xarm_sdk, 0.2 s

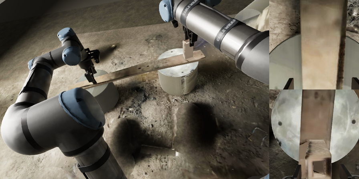R 682 -271 299, 0 0 -100, 100 -1 0, 62. L 704 293 220, -1 -1 -100, -100 0 1, 88. Camera -2 0 848, 65 9 -76, -15 -96 -24
right.set_servo_cartesian([681.7, -271.0, 298.8, -179.8, 0.3, 89.2])
right.set_gripper_position(602)
left.set_servo_cartesian([703.6, 293.3, 219.7, 179.5, -0.4, -89.9])
left.set_gripper_position(850)

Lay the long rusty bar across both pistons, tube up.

right.set_servo_cartesian([680.7, -271.1, 381.0, -179.8, 0.1, 89.2])
right.set_gripper_position(848)
left.set_servo_cartesian([703.5, 293.3, 303.8, 179.8, -0.3, -89.9])
